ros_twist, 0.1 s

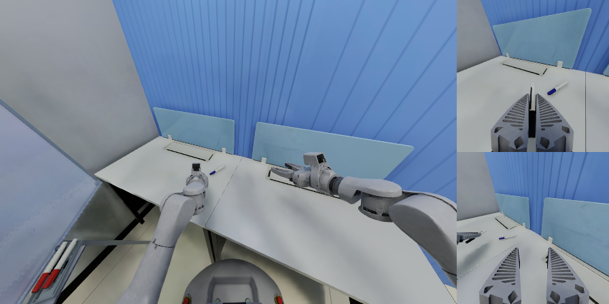R 520 -231 230, 82 34 -46, 38 -92 0, 75. L 593 191 113, 83 17 -53, 15 -98 -8, 16. Base. Camera 54 23 664, 81 -1 -59, -1 -100 0

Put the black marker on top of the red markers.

right_twist: {linear: {x: 0.000, y: 0.000, z: 0.000}, angular: {x: 0.00, y: 0.00, z: 0.00}}
right_gripper: {position: 0.076}
left_twist: {linear: {x: -0.043, y: 0.157, z: 0.043}, angular: {x: 0.10, y: 0.01, z: 0.05}}
left_gripper: {position: 0.011}
cmd_vel: {linear: {x: 0.000, y: 0.000}, angular: {z: 0.00}}
